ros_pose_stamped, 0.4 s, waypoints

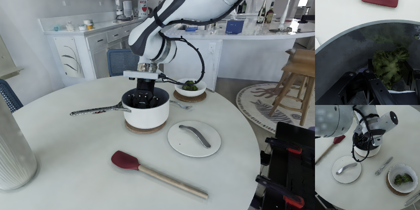R 659 81 53, -19 55 -82, 95 32 -1, 45. Camera 281 493 445, 50 -70 -51, -82 -57 -2
pose: {position: {x: 0.6588, y: 0.0814, z: 0.0526}, orientation: {x: -0.558, y: -0.772, z: -0.175, w: 0.249}}
gripper: {position: 0.0445}

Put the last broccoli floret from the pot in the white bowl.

pose: {position: {x: 0.6592, y: 0.0232, z: 0.1658}, orientation: {x: -0.589, y: -0.752, z: -0.179, w: 0.235}}
gripper: {position: 0.0048}
